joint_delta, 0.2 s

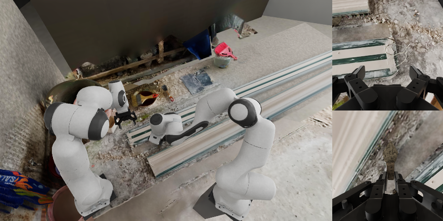R joints -65 45 63 -129 -68 129 -105, 337 14 43, 10 -8 -99, 41 91 -3, 14. L joints 5 14 34 -133 -23 119 122, 397 249 108, -42 -14 -90, -33 94 0, 85. Camera -185 -21 1215, 54 1 -84, 2 -100 0

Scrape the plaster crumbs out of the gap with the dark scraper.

R501505500504500499496486
